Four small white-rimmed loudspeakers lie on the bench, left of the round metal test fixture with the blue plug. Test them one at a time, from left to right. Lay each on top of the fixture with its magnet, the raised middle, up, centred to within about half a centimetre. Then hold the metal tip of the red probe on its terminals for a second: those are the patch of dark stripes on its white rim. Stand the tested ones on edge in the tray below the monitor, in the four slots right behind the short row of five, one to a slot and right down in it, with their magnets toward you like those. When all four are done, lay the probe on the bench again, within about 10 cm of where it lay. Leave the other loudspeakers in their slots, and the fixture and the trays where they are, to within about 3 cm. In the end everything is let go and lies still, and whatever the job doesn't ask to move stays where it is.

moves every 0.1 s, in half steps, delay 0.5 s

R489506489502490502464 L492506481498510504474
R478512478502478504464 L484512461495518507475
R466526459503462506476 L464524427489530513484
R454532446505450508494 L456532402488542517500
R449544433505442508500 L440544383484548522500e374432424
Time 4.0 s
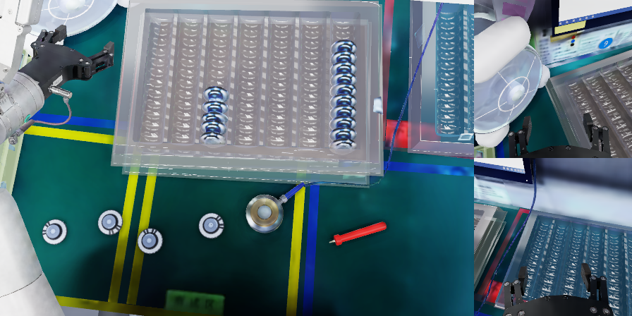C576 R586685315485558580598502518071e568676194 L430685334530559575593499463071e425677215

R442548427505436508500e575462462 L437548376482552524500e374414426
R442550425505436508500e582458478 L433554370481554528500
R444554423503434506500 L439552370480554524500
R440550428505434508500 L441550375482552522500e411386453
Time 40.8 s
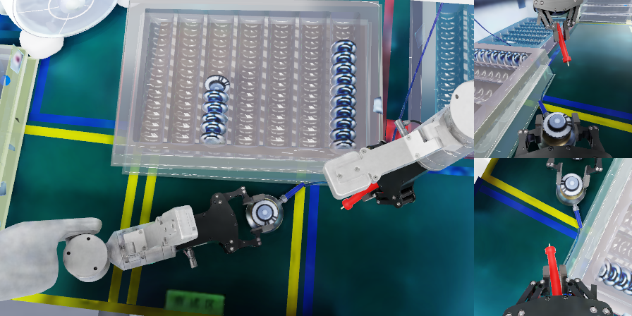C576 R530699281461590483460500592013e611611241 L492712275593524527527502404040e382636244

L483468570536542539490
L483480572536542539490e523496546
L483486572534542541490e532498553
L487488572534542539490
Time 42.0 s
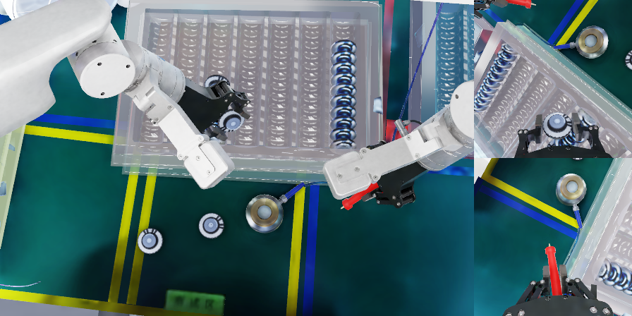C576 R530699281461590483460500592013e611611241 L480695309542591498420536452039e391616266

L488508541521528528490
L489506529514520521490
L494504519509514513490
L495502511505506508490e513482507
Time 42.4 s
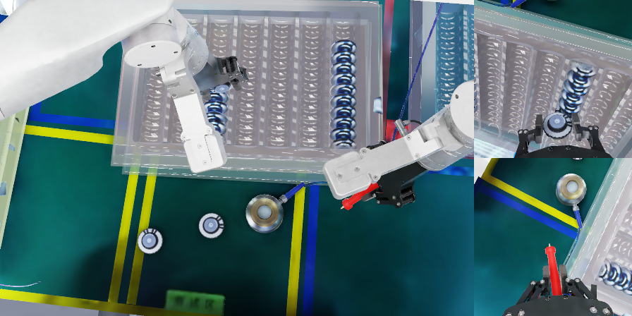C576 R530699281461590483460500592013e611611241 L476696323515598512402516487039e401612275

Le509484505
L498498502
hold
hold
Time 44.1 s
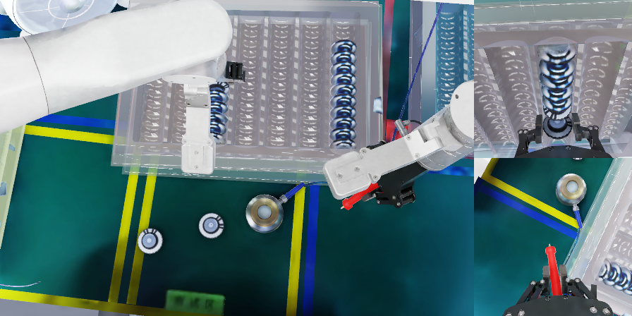C576 R530699281461590483460500592013e611611241 L474704326501597523400500505039e409610280

L500512498
L500508500
L498504500
hold
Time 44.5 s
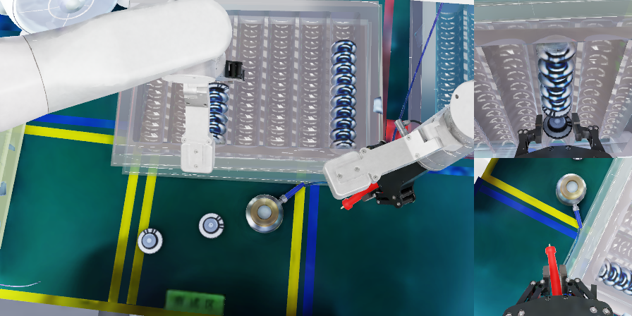C576 R530699281461590483460500592013e611611241 L474706328501597523400500504039e409610280

hold
L500502498500500500514
L500502498500500500512
L500500500500500500510
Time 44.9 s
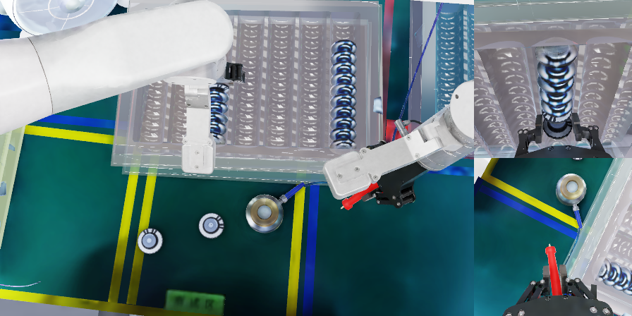C576 R530699281461590483460500592013e611611241 L474707328501597522400500504039e410611280

hold
hold
hold
hold
L500482500
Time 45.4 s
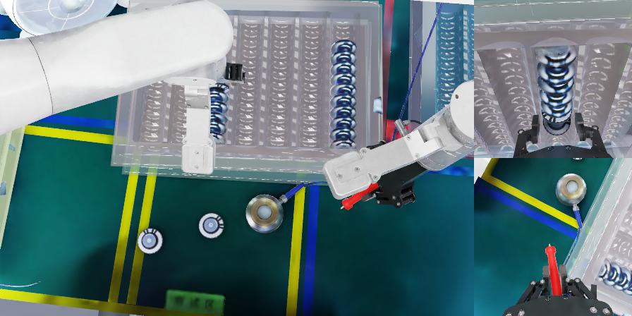C576 R530699281461590483460500592013e611611241 L474707328501597522400500504050e410611280

L500464500
L495450486493484491500
L489444471486468481500
L476452458484456478495
L470464447479450474495
L464478439477448472500
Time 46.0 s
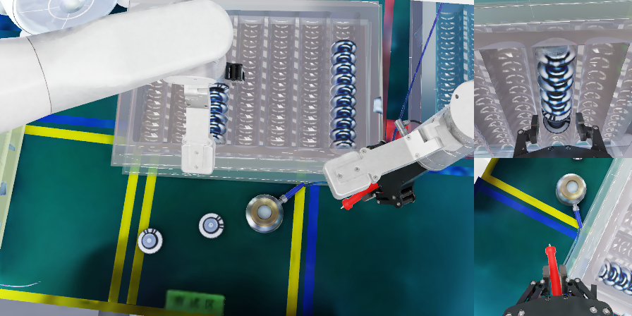C576 R530699281461590483460500592013e611611241 L474705328501598522400500504050e409610280

L461484436477446472500
L461492432477446472500e424502421
L459496430479448472500
L456504426477448472500
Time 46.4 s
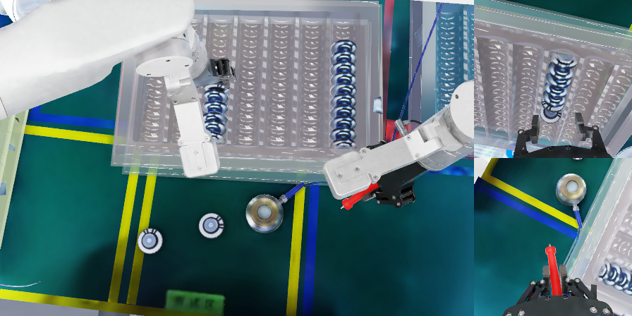C576 R530699281461590483460500592013e611611241 L470695318512599510405515473047e398607272

L456508422475446472500
L454514420475446474500
L453520416475446472500
L453528412475446472500
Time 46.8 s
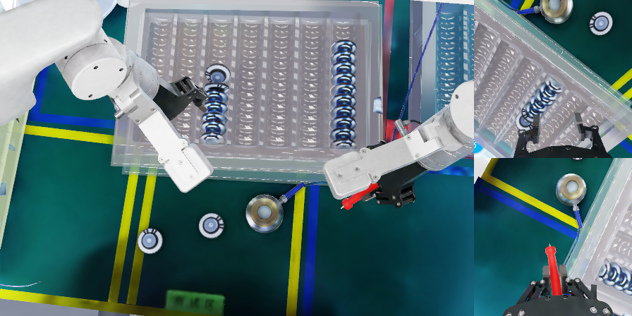C576 R530699281461590483460500592013e611611241 L463693304531595503428525436046e383608257

L451534411475446474500
L453540414475450474500
L456546418475452474500
L464548437480458480500
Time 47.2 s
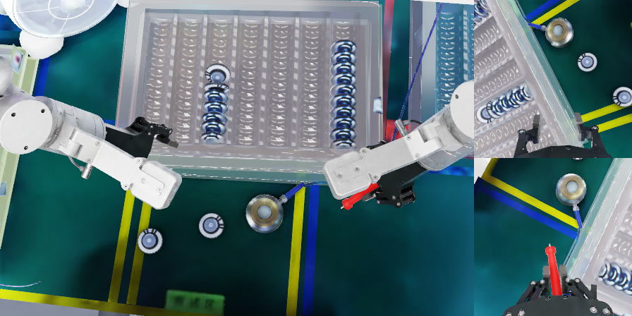C576 R530699281461590483460500592013e611611241 L454695288550586503465523409046e372608234

L471548451482466484500
L485540469487476489500e499494514
L490536483491484495500e498500524
L499520490496496496500
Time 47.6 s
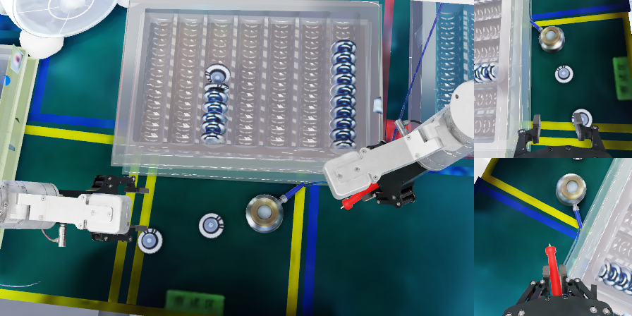C576 R530699281461590483460500592013e611611241 L446702271565575511505510401046e368605215

L497508494
hold
hold
hold
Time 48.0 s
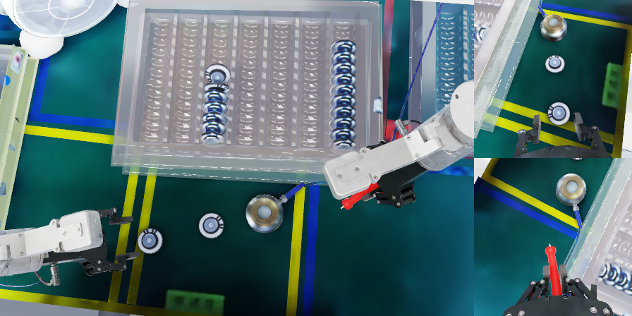C576 R530699281461590483460500592013e611611241 L442710265568571518524501403046e368603212

L510512503
L521524506
L524532504
L522534502
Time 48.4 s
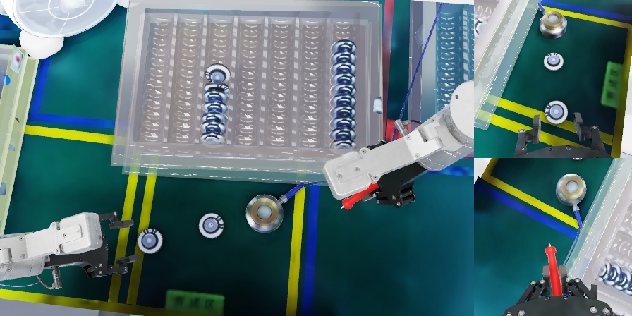C576 R530699281461590483460500592013e611611241 L442711264569571517524500403046e368603214

L516530500
L512524499
L506518499
L504514500
L502508500500498500460
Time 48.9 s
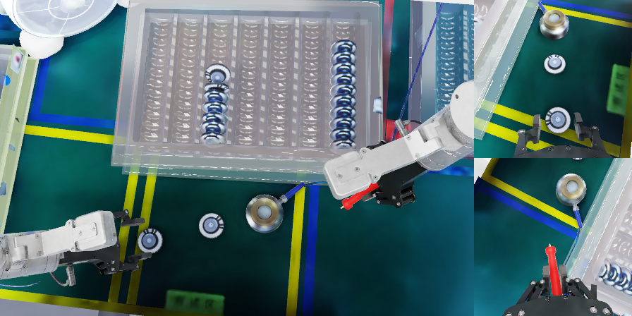C576 R530699281461590483460500592013e611611241 L446716266569570517524500403046e368606220

L502502500500500500460
L500500498500500500468
L500500500500500500479
L500500500500500500479
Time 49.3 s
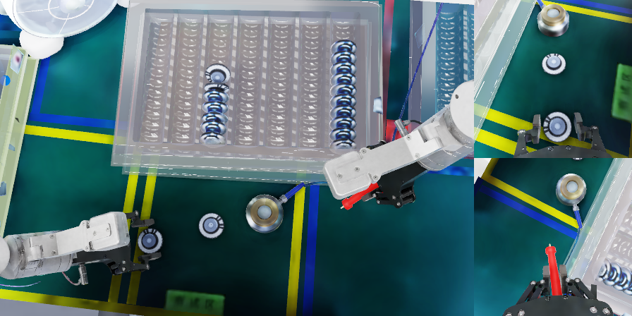C576 R530699281461590483460500592013e611611241 L448721266569571517524500403046e369609225

L500500500500500500479
hold
hold
hold
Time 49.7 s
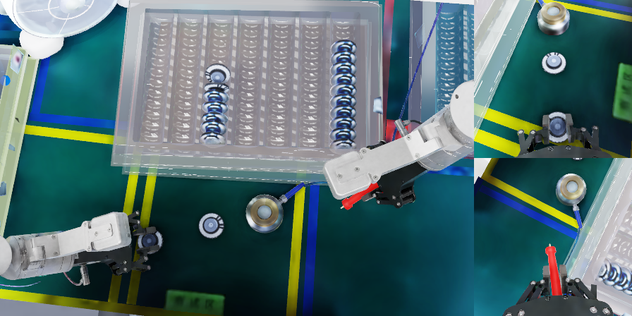C576 R530699281461590483460500592013e611611241 L448721266569571517525500403022e369609225

hold
L508480501
L517460504
L548438515
L575426523502498500490
L605440528502496498490
L620462532
L621482524502500498490
L611494523
L592506515500500498490
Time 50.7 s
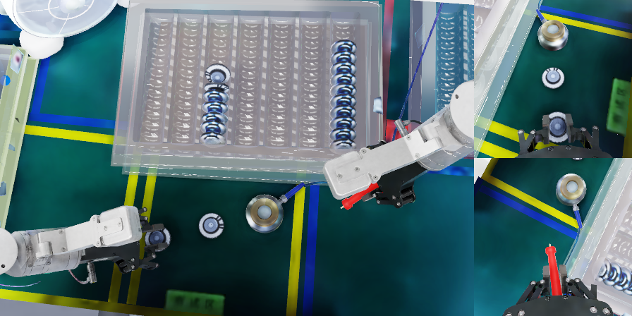C576 R530699281461590483460500592013e611611241 L457711267568571517525499403022e369609226

L578512514e538556558
L557522510e532552539
L543528508500498498490
L522526504
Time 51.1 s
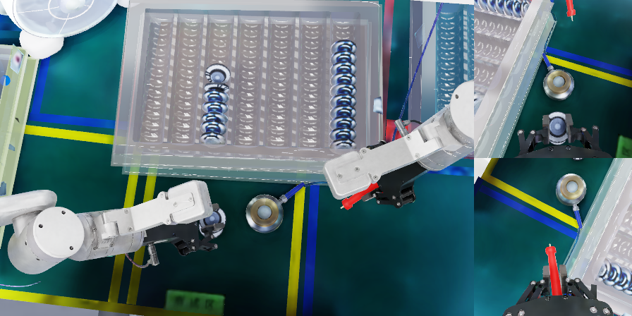C576 R530699281461590483460500592013e611611241 L480707273567571520529499404022e373616238

L512520501
L504510502
L500504502
hold
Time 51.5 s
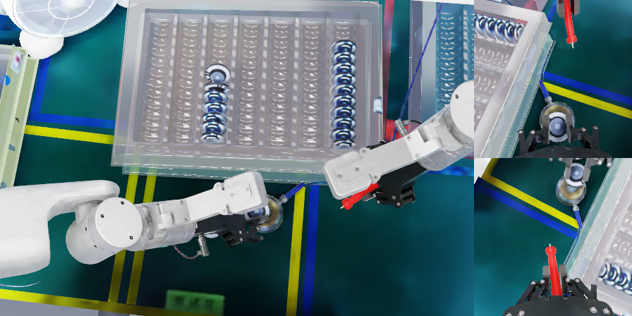C576 R530699281461590483460500592013e611611241 L491710276568571520529499404022e379624249

hold
hold
hold
L502500500500500500523
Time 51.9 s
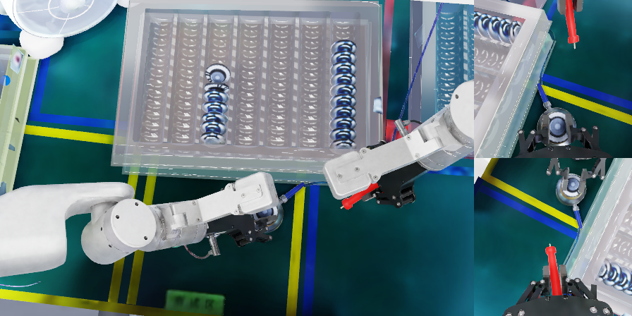C576 R530699281461590483460500592013e611611241 L494714276568570521530499405022e382628251

L502500500500500500523
L500500500500500500519
L498500500500500502505
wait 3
L483486496503500492516
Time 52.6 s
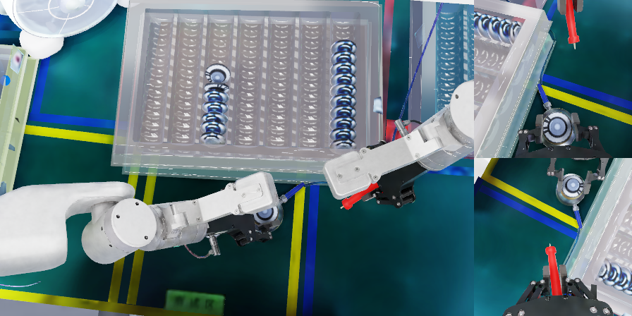C576 R530699281461590483460500592013e611611241 L494714276568570521530499404043e382628251

L465474489506500483516
L427484477509498465510
L406490469515498448500
R484500500503500494490 L396512466513498454500
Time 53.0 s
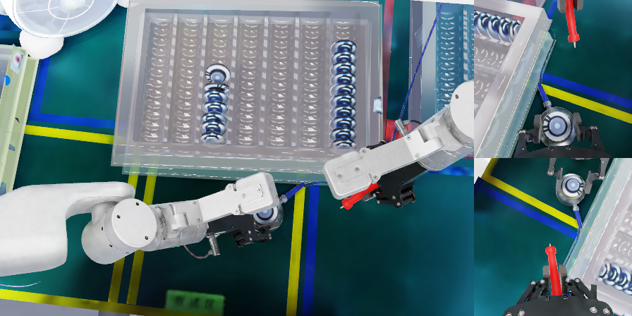C576 R530699281461590483460500592013e611611241 L494714276568571520530499404044e380627249

R468502501507500489490 L408516465512500457500
R436502502510498481490 L435518474507500471500
R416502504511498473490 L462518482502500482500
R396500501513494471490 L485508489501500492500
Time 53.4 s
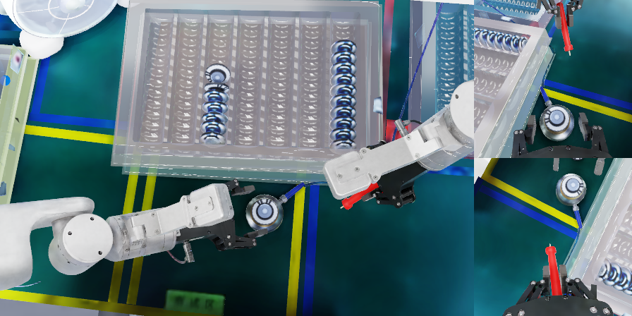C576 R530699281461590483460500592013e610611243 L484707274584547526529501404059e375623241

R390500503517494468490 L495510494
R404500504515494472490
R418500502512494479490
R446502503509498485490 Le497504490
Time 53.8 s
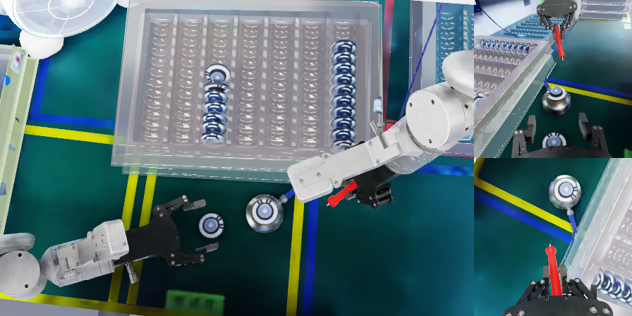C576 R520701282475596489462501593013e601611252 L470708269593522529530500405059e374624237

R462502502505498489490 Le497504490
R484500502501498494490 L496502498
R494498503
R502500504
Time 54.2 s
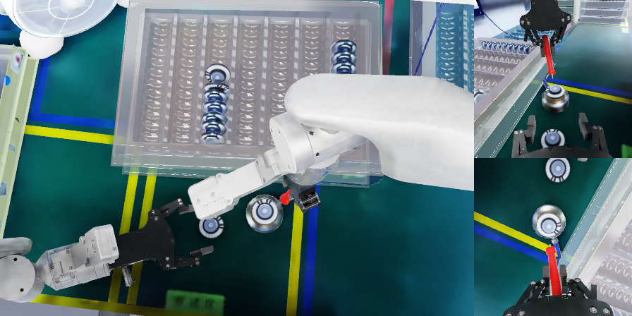C576 R503701283493600497461500592013e582610267 L470709269593522529530500405059e374626237

hold
hold
hold
hold
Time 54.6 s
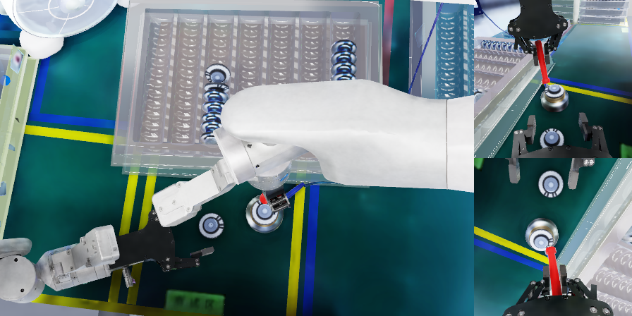C576 R497701283500600500460500592013e571610271 L470709269593522529530500405059e374626236

R504502502
R506506501
R504510502
R502512498
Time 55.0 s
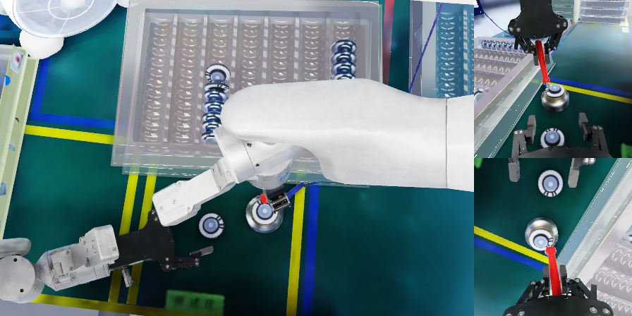C576 R497701283500600500460500591013e571610271 L470709269593522529530500405059e374626236

R500512498
R500510498
R500506498
R500504498
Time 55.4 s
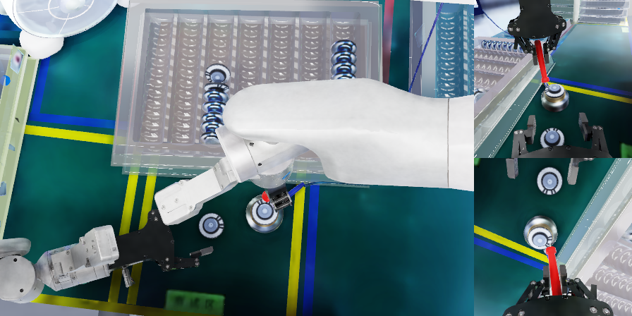C576 R497702284500600500459500591013e571610271 L470709269593522529530500405059e374626236

R500504498
R500504498
R500504498
R500504498
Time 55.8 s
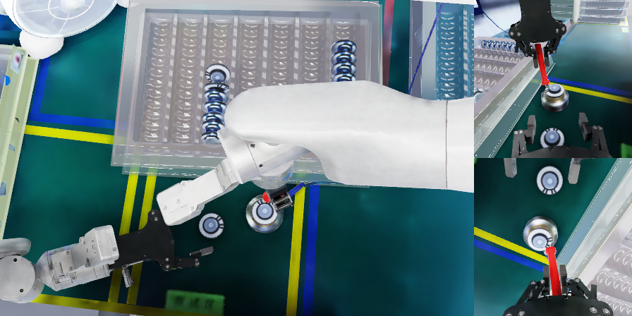C576 R498703284500600500460500592013e571611271 L470709269593522529530500405059e374626235

R500504498
R500504498
hold
hold
R500504498
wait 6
R500504498
hold
R500504498
R500504498
R500504498
R500502498
R500502498 Le495508474
R500504498
R500504498
R500504498 L499502494
R500504498 L501504492
R500502498 L501502494
R500502498
R500504498
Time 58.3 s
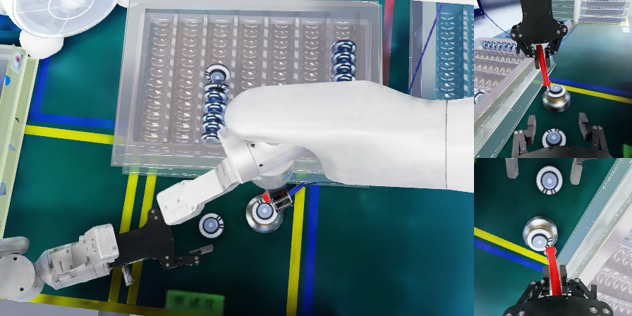C576 R498703284500600500460500592013e571611271 L470709269593522529530501405059e373627233

R500504498
R500502498
R500502498
R500504498
